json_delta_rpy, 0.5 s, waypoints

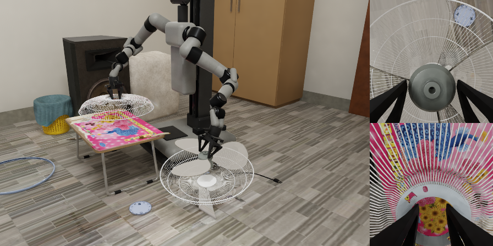R 422 -103 442, 2 22 -98, 100 -8 0, 38. L 233 564 325, 42 -3 -91, 2 -100 4, 69. Base. Camera 993 1695 968, -47 -81 -34, -87 50 0

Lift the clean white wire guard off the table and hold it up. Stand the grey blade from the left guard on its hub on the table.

{"right": {"position": {"x": 75.3, "y": -53.4, "z": 80.4}, "rotation": {"roll": 16.2, "pitch": -8.2, "yaw": -14.7}, "grip": 0.63}, "left": {"position": {"x": 37.0, "y": -38.1, "z": 105.4}, "rotation": {"roll": 1.8, "pitch": -4.4, "yaw": -3.6}, "grip": 0.62}, "base": {"forward": 0.0, "left": 0.0, "turn_left": 0.1}}
